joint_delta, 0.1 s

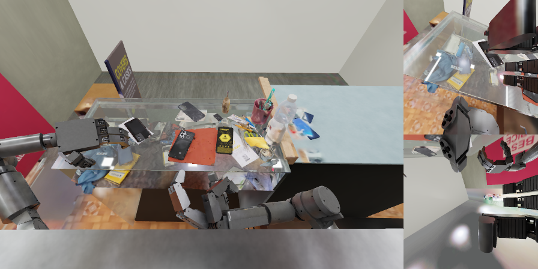R joints -112 103 -126 116 89 -74 -10, 252 -4 232, 91 39 14, 34 -51 -79, 95, tips -59 -42 149, -88 -148 147, -66 -171 144, -6 -90 64. L joints -97 -77 -134 98 -89 -110 -84, 426 357 105, 11 17 -98, 76 -65 -2, 96, tips -60 61 142, -81 169 130, -59 195 128, -11 105 32. Torso joints 274. Base. Head 0 50. Camera 58 -1 632, 64 0 -77, 0 -100 0

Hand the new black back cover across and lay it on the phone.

R500500500500500500500502t500500500m500500500r500500500 L500500500500500500500499t500500500i500500500r500500500 B510499500 E500499
